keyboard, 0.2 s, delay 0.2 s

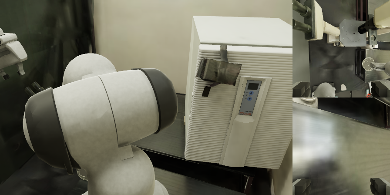R -118 652 616, 45 88 -14, 83 -47 -31, 78. L -514 365 829, 33 94 -11, 89 -35 -31, 78. Camera 847, 0 49 87, 100 0 0

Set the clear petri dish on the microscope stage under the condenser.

R> r8
